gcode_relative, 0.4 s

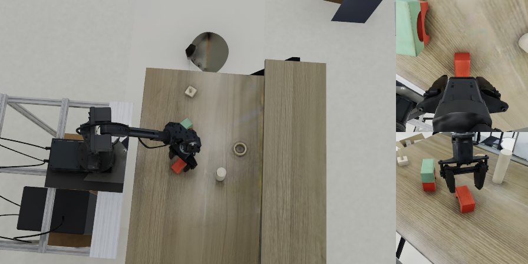R 253 -6 59, -21 -25 -94, 78 -63 -1, 48. Camera 318 -226 1323, -1 24 -97, 100 5 0

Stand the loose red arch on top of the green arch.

G91 G1 X-0.7 Y0.5 Z-1.3 A0.0 B0.0 C0.0 S49.0
